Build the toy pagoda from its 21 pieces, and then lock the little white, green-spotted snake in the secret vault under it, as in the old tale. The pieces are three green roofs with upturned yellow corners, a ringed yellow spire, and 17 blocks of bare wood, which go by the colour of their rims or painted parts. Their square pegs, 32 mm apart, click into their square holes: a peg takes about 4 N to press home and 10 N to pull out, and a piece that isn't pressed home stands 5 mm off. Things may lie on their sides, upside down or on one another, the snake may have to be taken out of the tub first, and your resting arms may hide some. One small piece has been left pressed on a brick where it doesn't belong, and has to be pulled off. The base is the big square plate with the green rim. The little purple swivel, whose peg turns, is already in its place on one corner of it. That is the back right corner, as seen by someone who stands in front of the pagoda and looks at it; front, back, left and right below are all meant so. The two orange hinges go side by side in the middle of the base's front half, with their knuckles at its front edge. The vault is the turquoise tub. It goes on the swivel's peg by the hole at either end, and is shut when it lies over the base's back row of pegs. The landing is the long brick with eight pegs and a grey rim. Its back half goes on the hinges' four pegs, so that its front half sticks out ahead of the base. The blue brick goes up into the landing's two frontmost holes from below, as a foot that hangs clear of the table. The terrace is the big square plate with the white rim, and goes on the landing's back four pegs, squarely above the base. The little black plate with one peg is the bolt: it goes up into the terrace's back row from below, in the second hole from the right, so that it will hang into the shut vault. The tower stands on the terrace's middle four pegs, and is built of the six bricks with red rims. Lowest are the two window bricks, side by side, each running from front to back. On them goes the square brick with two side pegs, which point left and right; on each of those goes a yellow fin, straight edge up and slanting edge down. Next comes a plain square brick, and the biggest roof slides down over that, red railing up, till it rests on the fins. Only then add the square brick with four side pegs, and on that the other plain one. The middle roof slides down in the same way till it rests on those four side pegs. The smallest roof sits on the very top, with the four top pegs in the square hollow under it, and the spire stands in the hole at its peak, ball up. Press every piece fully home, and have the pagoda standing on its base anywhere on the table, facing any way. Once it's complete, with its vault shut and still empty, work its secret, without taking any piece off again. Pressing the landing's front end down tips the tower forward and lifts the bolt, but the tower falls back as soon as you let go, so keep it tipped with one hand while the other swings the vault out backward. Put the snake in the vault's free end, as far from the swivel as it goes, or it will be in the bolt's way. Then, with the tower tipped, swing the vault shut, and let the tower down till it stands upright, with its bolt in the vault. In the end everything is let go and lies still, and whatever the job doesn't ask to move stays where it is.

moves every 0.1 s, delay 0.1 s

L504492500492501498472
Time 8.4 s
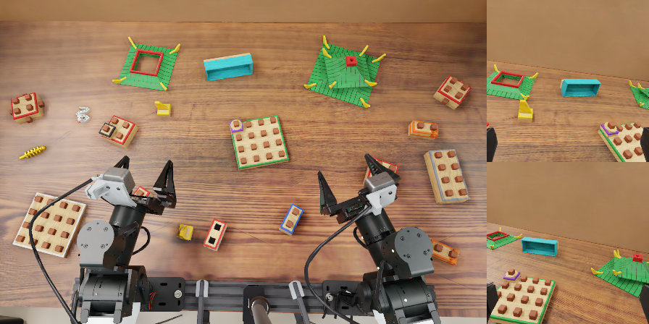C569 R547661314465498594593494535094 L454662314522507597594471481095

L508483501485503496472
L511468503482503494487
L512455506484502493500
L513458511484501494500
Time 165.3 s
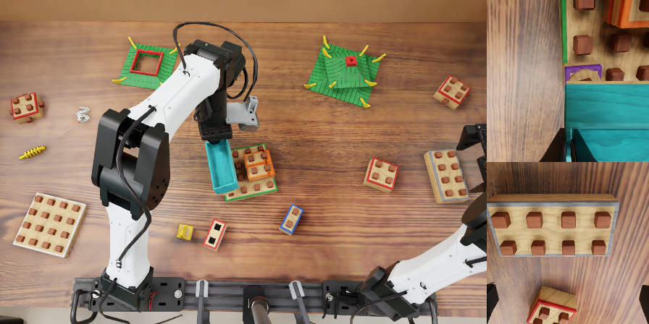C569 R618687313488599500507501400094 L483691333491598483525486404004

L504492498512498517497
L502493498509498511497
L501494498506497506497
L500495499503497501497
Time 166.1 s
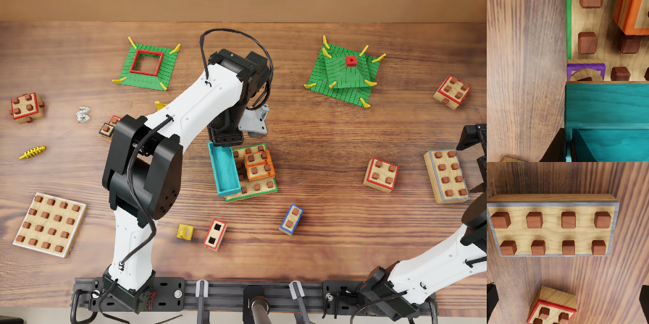C569 R618687313488599500507501400094 L484690333474596494526501404004

L500496499
L502491501503500498497
L503486502505500498497
L503487502505500498497
L503487502504500498497
L502488502504500497497
L502490502504500497497
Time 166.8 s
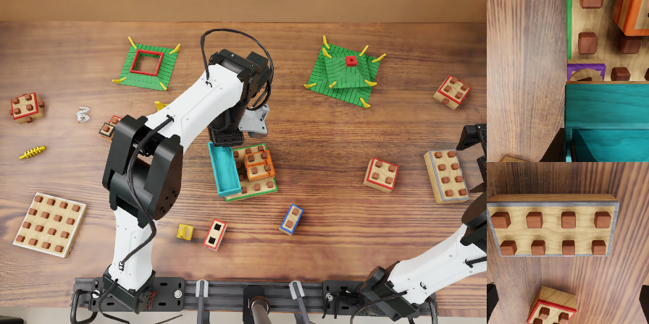C569 R618687313488599500507501400094 L484690333474596494526501404004

L502491502503500498497
L502493502503500498497
L502493502503500498497
L502493502503500498497
L502493502503500498497
L502493502503500498497
L502493502503500498497
L502493502503500498497
L502493501
L502493501
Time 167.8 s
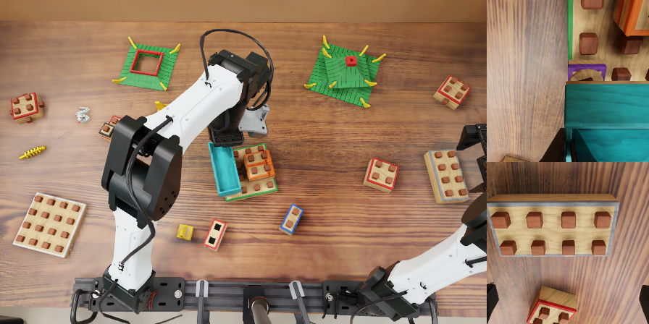C569 R618687313488599500507501400094 L484690333474596495526502404004

L502493501
L501494500
L501494500
L501494500
L501494500
L501494500
L501494500
L501494500
L501494500
L501494500
L501494500
L501494500
L501494500
L500494500
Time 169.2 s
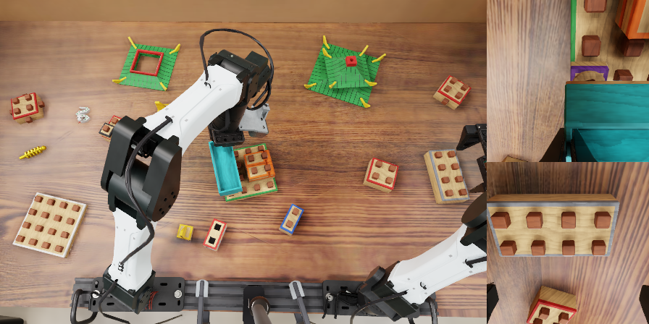C569 R618687313488599500507501400094 L485690333475597496526503404004

L500495500
L500497501
hold
hold
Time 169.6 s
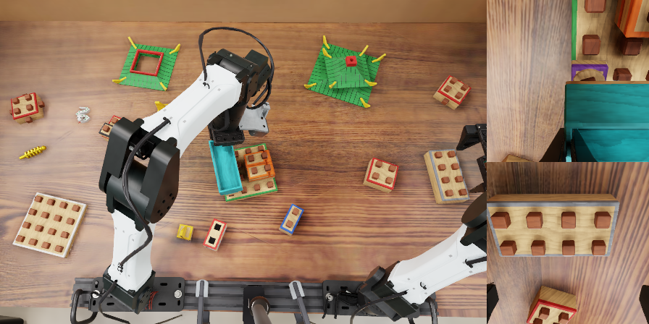C569 R618687313488599500507501400094 L485689333475597497526504404004

hold
L500500500
L500501500
L500502499499500500497
L500502497
L500502498
L500502498
L500502498
L500502498
L500502498
L500502498
L500502498
L500502498
L500502498
L500502499
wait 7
L501501500
hold
hold
hold
hold
hold
L500500500
hold
hold
hold
L500501500
L500503500
L499504500499500501497
L499505499
L499507499498500501497
L499508499
L498514496496500502497
L498519494494499503497
L498519495494499503497
L497520494494500503497
L497523494493500503497
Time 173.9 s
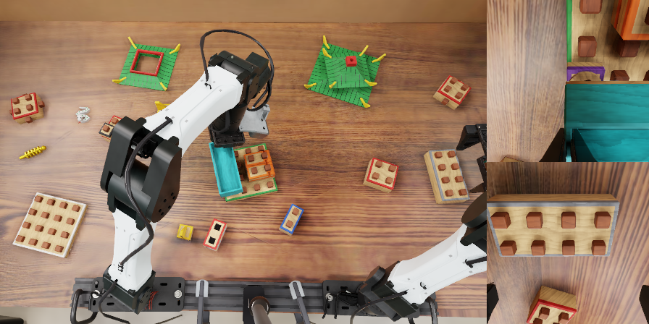C569 R618687313488599500507501400094 L485690332475597495527502404004

L497526492492500503497
L497526492492500503497
L496529491491500504497
L496531490490500504497
L496534489490500504497
L495537488489499505497
L495537487489499505497
L495537488489499505497
L495536488489500505497
L495536488489500505497
L495536488489500505497
L495537488489500505497
L495536488489500505497
L495536488489500505497
L495536488489500505497
L496524491492500503497
L497511494494500502497
L499500497497500501497
L501488502501500500497
L498491505498500495497
L497493509497500490497
L496497509495501488497
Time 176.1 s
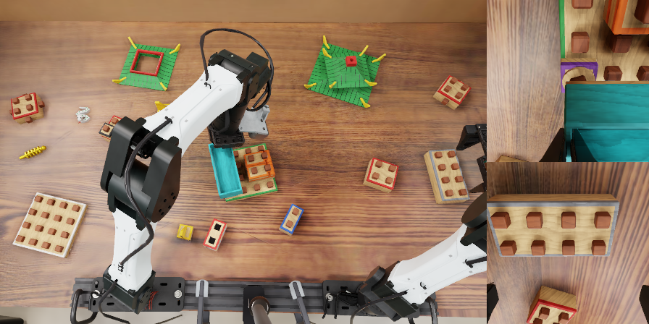C569 R618687313488599500507501400094 L485689331476597493527499404004

L493498509494501488497
L495499509494502487497
L497501508494503487497
L497502507494503489497
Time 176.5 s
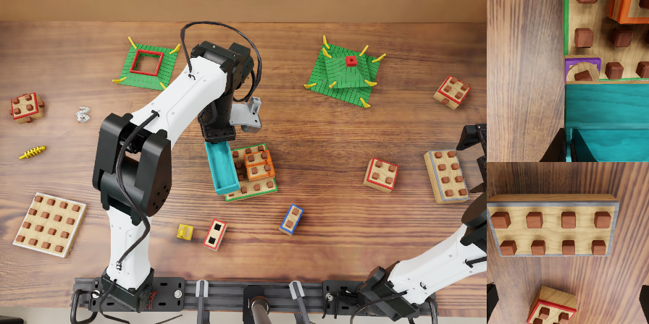C569 R618687313488599500507501400094 L482689333487598486528491405004

L499502506496503492497
L501503505497503495497
L501502504498503497497
L500502505
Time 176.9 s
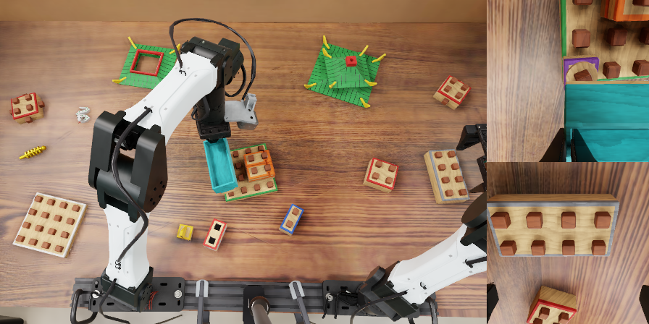C569 R618687313488599500507501400094 L482689333493598483526485405004

L499502505
L499502506
L499502505
L499502505
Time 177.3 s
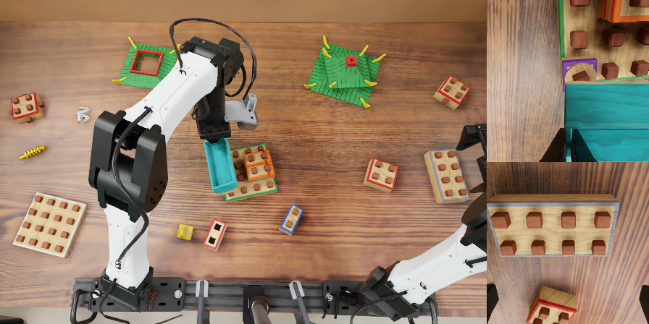C569 R618687313488599500507501400094 L482689333493598482525485404004

L499502505
L499502505
L499502505
L499502505
L499502505
L498502504
L498501503
hold
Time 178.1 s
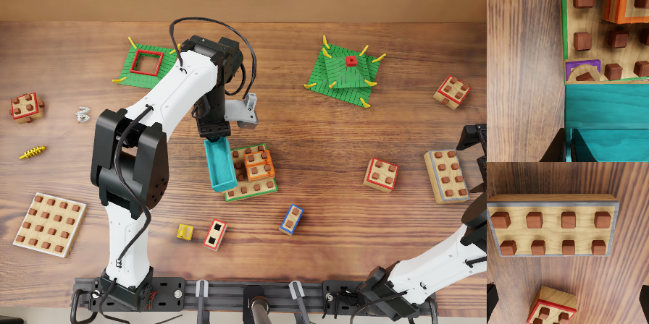C569 R618687313488599500507501400094 L482689334494598482525484404004

hold
hold
hold
L500502500
L501504500
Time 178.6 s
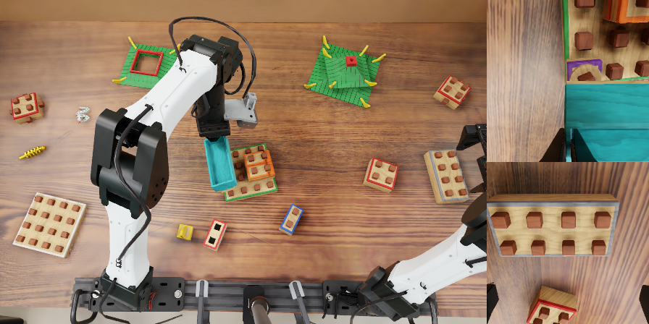C569 R618687313488599500507501400094 L482689334494598482524484404004

L501506499
L501507499
L501507498
L500506497
L500506496
L500506496
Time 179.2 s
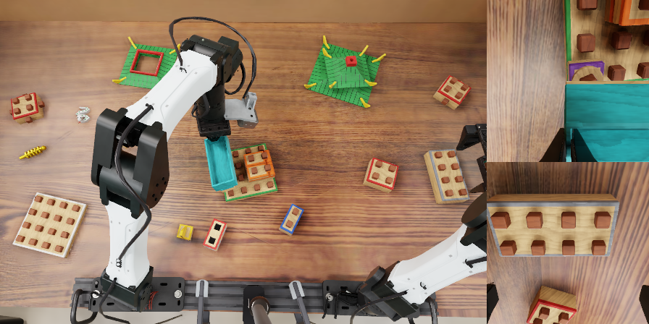C569 R618687313488599500507501400094 L482689335494598482524484404004

L500506496
L500506496
L500506496
L499506495
L500504496
L500502498
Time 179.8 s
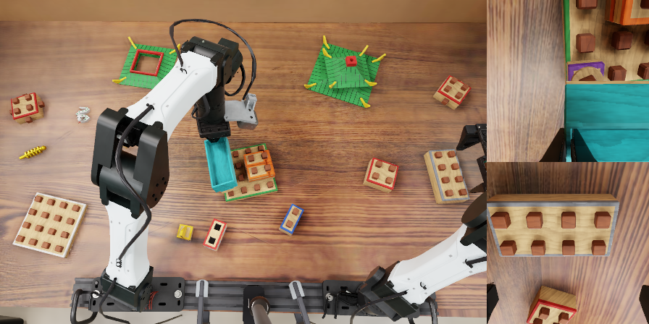C569 R618687313488599500507501400094 L482690334494598482524484404004

L501502498
L501502498
L500502498
L500502498
L500502498
L501501498
L501501498
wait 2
L499502499
L499503499
L499503500
L499503500501499500497
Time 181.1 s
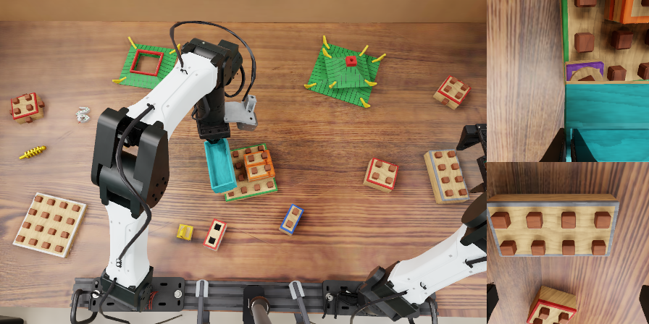C569 R618687313488599500507501400094 L482691334494598481524483404004

L499503500
L499503499
L499503500
L500503500
